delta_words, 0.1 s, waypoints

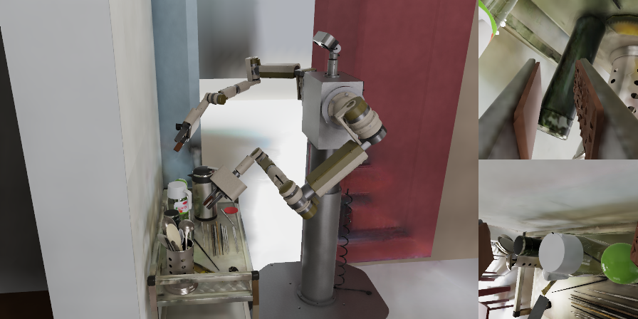R -281 603 1855, -44 57 -70, -17 71 68, 84. L -132 793 1624, -69 65 -32, 66 37 -65, 19. Camera 1000, 0 34 94, 100 0 0

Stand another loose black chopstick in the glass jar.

R right 0 tipaway 0 L right 45 down 85 near 60 tipaway 16 ccw 24 tipright 23 close 4
